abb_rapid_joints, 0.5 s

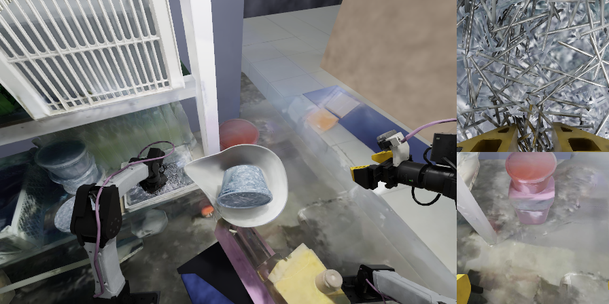R joints -4 63 92 -70 -23 -18, 259 -352 375, 73 34 -59, 42 -91 -1, 89. L joints -10 121 88 -47 -14 -50, 437 364 27, 22 20 -95, 66 -75 -1, 20. Camera -54 55 836, 64 -4 -77, -7 -100 -1
T_ROB_R: MoveAbsJ [-4.1,62.5,92.4,-69.8,-23.3,-17.8], vmax, fine, tool0;
T_ROB_R: g_MoveTo 89.1;
T_ROB_L: MoveAbsJ [-9.7,120.5,87.9,-46.5,-13.9,-49.5], vmax, fine, tool0;
T_ROB_L: g_MoveTo 19.6;

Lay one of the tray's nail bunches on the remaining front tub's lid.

T_ROB_R: g_MoveTo 89.8;
T_ROB_L: MoveAbsJ [-0.3,103.0,82.0,-55.6,-13.1,-38.6], vmax, fine, tool0;
T_ROB_L: g_MoveTo 0.0;
